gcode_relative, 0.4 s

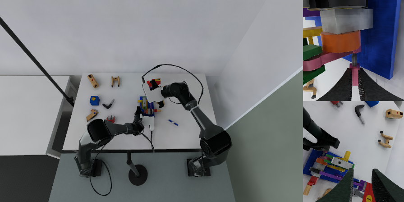R 324 -33 265, 30 59 -75, 74 36 57, 26. L 333 34 31, 76 3 -65, -65 -2 -76, 11. Camera -120 -36 980, 50 -1 -87, 0 -100 1

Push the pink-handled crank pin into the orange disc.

T2 G91 G1 X-6.2 Y-1.3 Z4.6 A-0.2 B0.3 C0.8 S0.0
